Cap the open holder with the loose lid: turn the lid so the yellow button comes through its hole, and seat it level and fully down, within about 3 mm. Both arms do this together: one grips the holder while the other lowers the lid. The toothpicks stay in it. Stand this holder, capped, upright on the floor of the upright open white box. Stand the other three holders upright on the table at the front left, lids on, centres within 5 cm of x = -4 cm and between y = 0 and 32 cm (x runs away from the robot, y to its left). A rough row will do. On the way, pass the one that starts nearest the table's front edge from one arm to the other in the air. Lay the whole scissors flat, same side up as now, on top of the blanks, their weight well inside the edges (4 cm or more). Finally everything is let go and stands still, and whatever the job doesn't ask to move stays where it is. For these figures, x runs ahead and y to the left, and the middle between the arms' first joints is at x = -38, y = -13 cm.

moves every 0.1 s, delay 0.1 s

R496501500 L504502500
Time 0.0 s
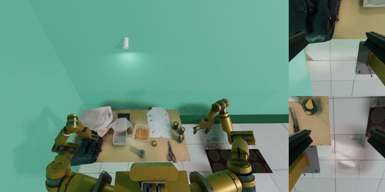C548 R627774383500600499600500502092e660723347 L389773361502600501600498502092e352727333

R492504499 L509504498
R477510498502498500494 L522511496e499495502
R463516498504497500494e490505502 L535516496500502500500e504496505
R448522497504496500490e481507504 L544522498502504501492
R442523497504495499494 L556527501504505500492
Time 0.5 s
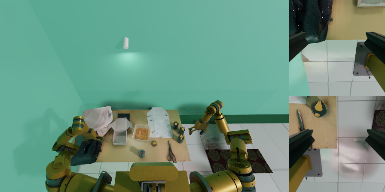C548 R613780383500600504600500503085e654726348 L402779361502600504600498501090e357729335

R435524496505494500492 L560529503505507500490
R432525496505495501495 L562528505506509500500
R434526495505495501500e460514502 L562528507508512499500
R432526494505494501500e459512500 L562529508509514499500
R436525494504494500500 L559530507511515498500
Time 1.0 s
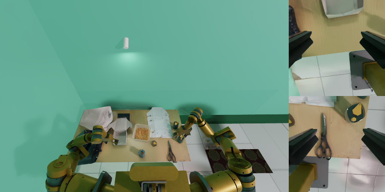C548 R579793383499599515600500509077e633734348 L434793368505598519599498484080e374738338

R432525494505495501500 L562530508513516497500
R434525494505495501500 L559531504514518496500e516525480
R433526492504495501500 L560531502516521495500e507528474
R435527493504495500500 L554532489515520493500
R436529493504495500500 L550531482515520492500
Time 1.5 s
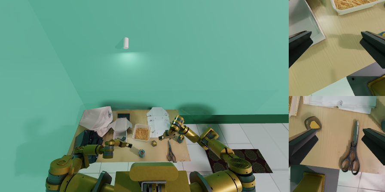C548 R546805384496597526599499516077e611740344 L468806374526586544587499451080e380748329

R448530495503496501500 L535528465511518493500
R460531497502497501500 L524523451508514494500
R479522498 L519519453506511495500e484520455
R492514496 L519519455505511495500e484516457
R498507498 L512515469502507496500
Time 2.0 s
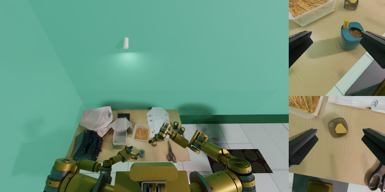C548 R529817384494595529598500519077e598742338 L486813356550571550571500430080e373757312

R500503498 L503511483501504499500
R500501498 L501506493
R500501498 L500504496
R500501498 L499502498
R500501498 L499502498
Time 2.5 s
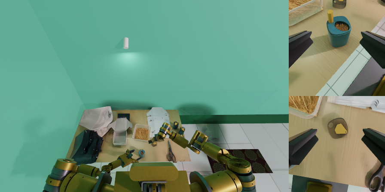C548 R529818384495595529598500519077e598742338 L486816353552570549568501427080e370759306

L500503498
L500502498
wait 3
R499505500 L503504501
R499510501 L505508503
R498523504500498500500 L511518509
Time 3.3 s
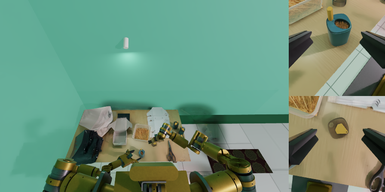C548 R528820384494595529598500519077e597743337 L487818353552570549568500427080e372759307

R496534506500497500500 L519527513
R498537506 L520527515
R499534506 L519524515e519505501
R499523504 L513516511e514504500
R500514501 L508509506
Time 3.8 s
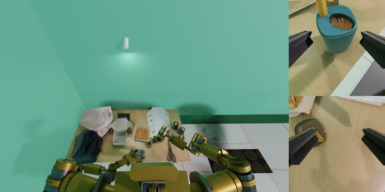C548 R527833387493595529597500522078e596745335 L495831359551571549568501427080e378761308

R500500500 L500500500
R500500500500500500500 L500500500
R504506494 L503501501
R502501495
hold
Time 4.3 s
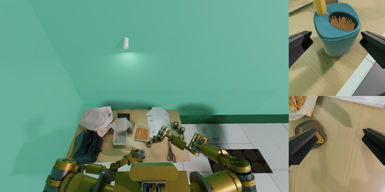C548 R526834388493595530597501523077e596745335 L496832360551571549568501427080e380761308

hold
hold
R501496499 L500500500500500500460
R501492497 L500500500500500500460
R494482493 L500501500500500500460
